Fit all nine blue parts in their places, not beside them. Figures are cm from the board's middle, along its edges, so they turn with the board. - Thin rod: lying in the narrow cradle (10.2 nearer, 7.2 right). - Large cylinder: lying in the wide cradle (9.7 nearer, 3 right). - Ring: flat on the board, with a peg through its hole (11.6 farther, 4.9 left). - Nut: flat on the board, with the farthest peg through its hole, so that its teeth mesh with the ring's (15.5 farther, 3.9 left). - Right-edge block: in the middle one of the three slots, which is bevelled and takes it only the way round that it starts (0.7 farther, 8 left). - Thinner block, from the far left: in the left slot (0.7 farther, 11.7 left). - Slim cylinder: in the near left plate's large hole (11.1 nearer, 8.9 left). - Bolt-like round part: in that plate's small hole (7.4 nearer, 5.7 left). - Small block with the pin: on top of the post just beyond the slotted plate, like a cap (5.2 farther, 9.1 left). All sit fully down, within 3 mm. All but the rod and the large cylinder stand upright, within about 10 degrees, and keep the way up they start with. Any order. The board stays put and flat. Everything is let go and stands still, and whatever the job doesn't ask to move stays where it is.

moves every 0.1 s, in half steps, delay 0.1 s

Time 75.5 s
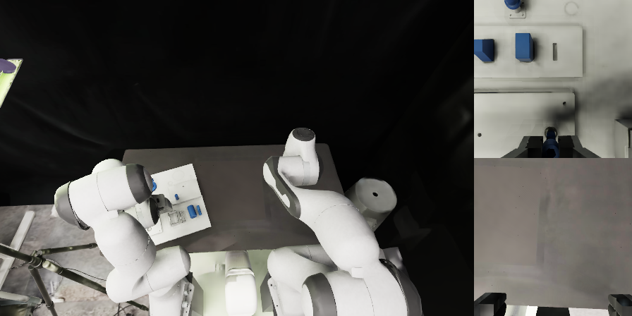C555 R552726380501600501600499508078e558642264 L402793367500600500595500532012e419642324

L500510502
L500506502
L500504502
hold
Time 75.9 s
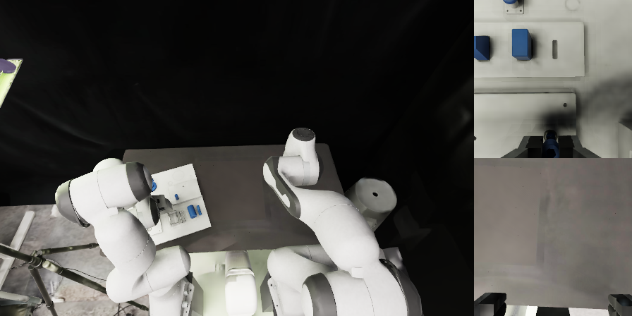C555 R552726380501600501600499508078e558642264 L402794367500600500595500532012e418643326

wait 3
L498502502
L498504502
L498506502
L500508502
L500506502
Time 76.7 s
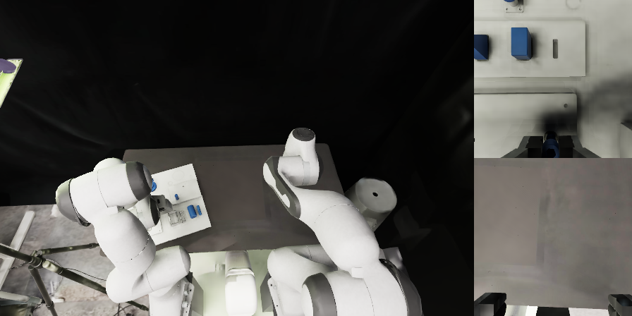C555 R552726380501600501600499508078e558642264 L402795367500600500595500532012e418644326

L500504502
hold
hold
hold
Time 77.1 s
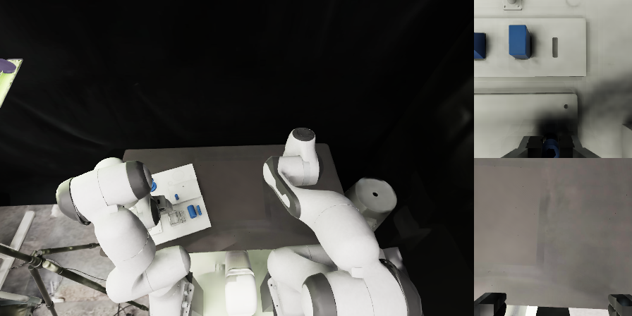C555 R552726380501600501600499508078e558642264 L402795367500600500595500532012e418644327

hold
L498500502500500500514
L498500502500500500512
L500500500500500500509
hold
L502502494
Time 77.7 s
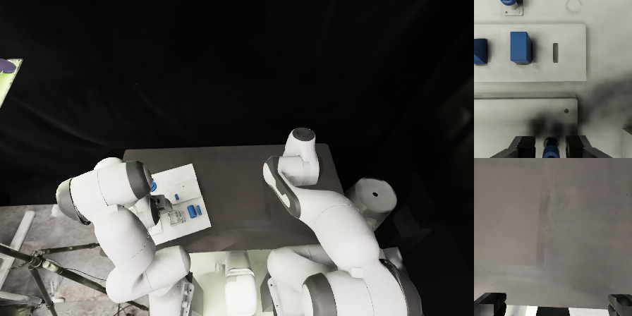C555 R552726380501600501600499508078e558642264 L401795368500600500595500532022e418644327

L502502494
L502500494
L502500496
L500488496
L500478496
L506446502
L512414507
L538406535
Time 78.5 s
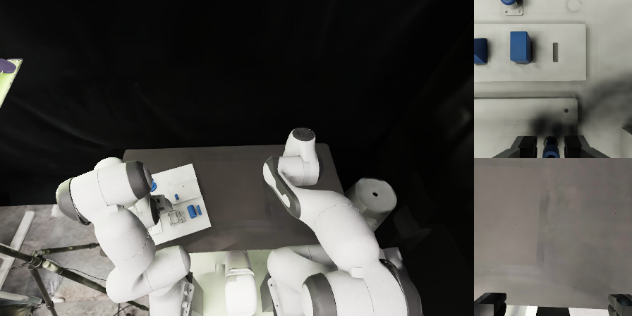C555 R552726380501600501600499508078e558642264 L401794368500600500595500532021e419644326

L564406558
L598430589
L621456612
L619482614496498502511
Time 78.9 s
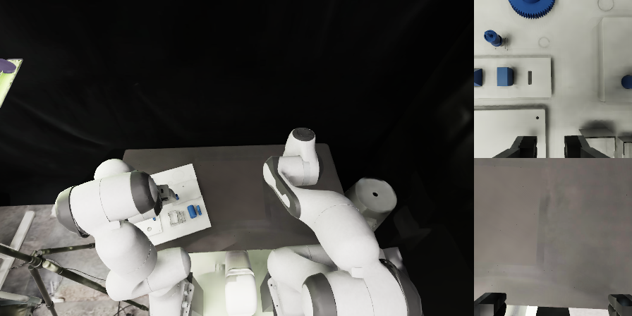C555 R552726380501600501600499508078e558642264 L409784377500600502595499531021e425639318

L607502607496498502511
L571520577494496502507
L541530549492496501500
L516526525492496501500
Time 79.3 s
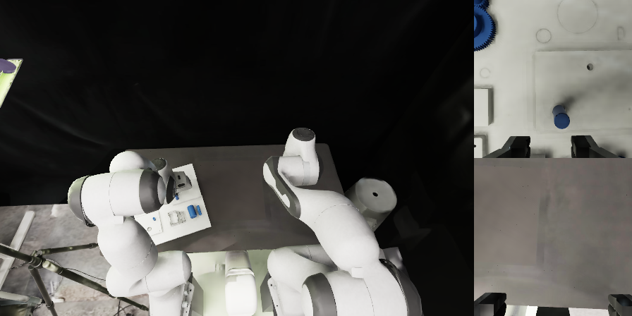C555 R552726380501600501600499508078e558642264 L425782392501600503595499530032e428641322

L505516512494496504500
L501506508496498504500
L502498506
L500496506
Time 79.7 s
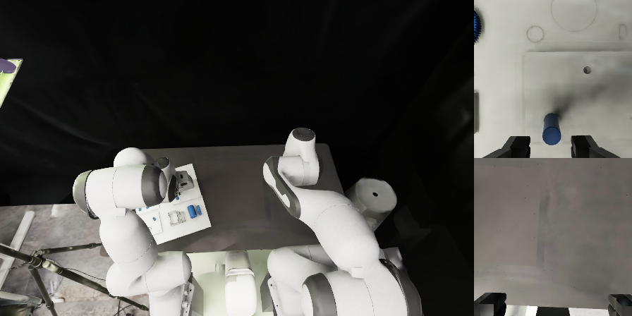C555 R552726380501600501600499508078e558642264 L426786393501600501595499531032e428643327

L500496504
L500496504
hold
hold
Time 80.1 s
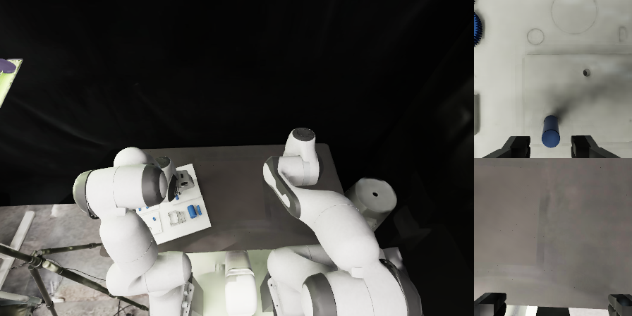C555 R552726380501600501600499508078e558642264 L426785394500600501595500531032e428643327

hold
hold
hold
hold
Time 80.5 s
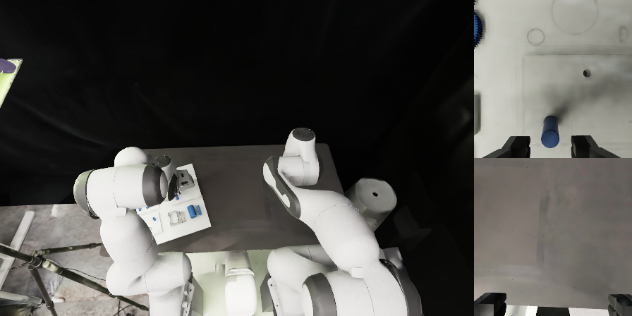C555 R552726380501600501600499508078e558642264 L426785394499600500595501532032e428643327

L500510498
L500520498
L500530498
L500538500
L502534504
L501530508
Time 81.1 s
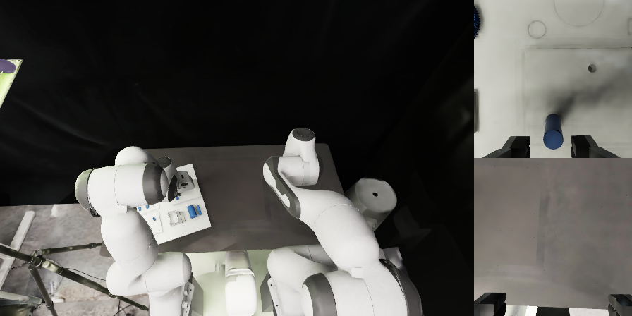C555 R552726380501600501600499508078e558642264 L426788393499600498595502531032e428644329

L501522510
L501514510
L501510508
L501508508
